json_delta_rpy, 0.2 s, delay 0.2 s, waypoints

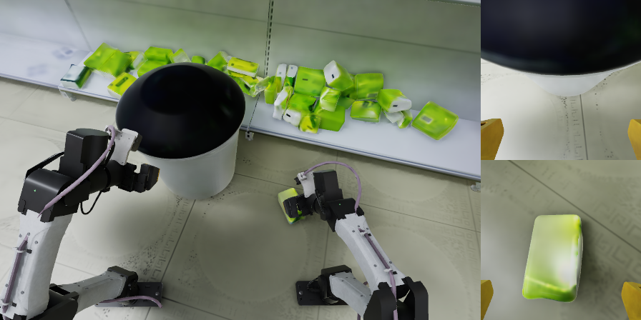R 264 -243 130, 54 21 -82, 35 -94 -2, 94. L 238 223 381, 67 -24 -70, -34 -94 -1, 88. Camera -160 -41 981, 57 0 -82, -1 -100 -1

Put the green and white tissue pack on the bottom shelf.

{"right": {"position": {"x": 0.4, "y": 5.5, "z": -8.9}, "rotation": {"roll": -0.9, "pitch": 0.4, "yaw": -1.3}}, "left": {"position": {"x": -16.1, "y": 3.9, "z": 7.3}, "rotation": {"roll": -1.7, "pitch": -3.4, "yaw": 0.2}}}
